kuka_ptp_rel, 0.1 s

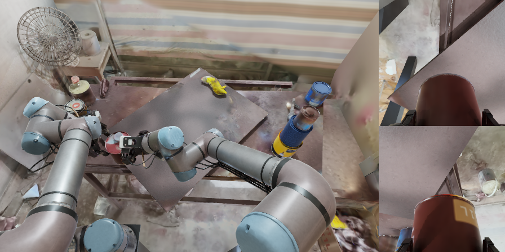R joints 131 -80 116 -166 -70 -21, 330 277 232, 24 66 -71, -94 34 0, 84. L joints 102 -102 121 -100 -126 106, 343 354 233, 0 -61 -79, 100 0 0, 81. Camera -122 34 1061, 57 -1 -82, 2 -100 3

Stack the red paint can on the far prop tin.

R: PTP_REL {A1 -0.02, A2 -0.03, A3 0.05, A4 0.00, A5 0.01, A6 -0.02}
R: GRIP(76.2)
L: GRIP(75.7)
